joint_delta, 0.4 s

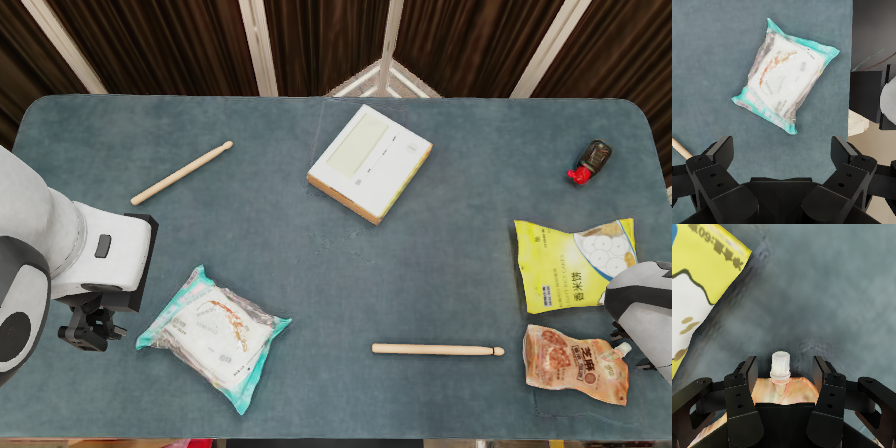R joints -4 18 -32 -146 23 160 -51, 335 -544 30, -2 -2 -100, -78 -63 3, 50. L joints 0 -41 -1 -154 -1 113 45, 326 247 299, -2 0 -100, -100 1 2, 85. Camera 212 -16 858, 37 1 -93, 5 -100 1

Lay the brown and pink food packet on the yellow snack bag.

R468512536508543505475501
